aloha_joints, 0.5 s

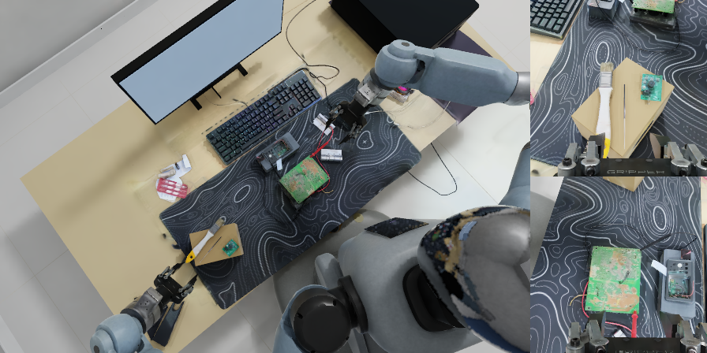R joints 21 43 -58 101 24 -24 -69, 387 -44 249, -19 43 -88, 92 40 0, 58. L joints 140 -42 -98 -103 -25 -4 74, 161 486 214, 28 -47 -84, -86 -52 0, 49. Camera 165 255 1277, 17 -6 -98, -34 -94 0
[2.437, -0.728, -1.702, -1.802, -0.429, -0.074, 1.285, 0.48, 0.363, 0.751, -1.004, 1.766, 0.427, -0.413, -1.199, 0.56]

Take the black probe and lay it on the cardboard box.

done
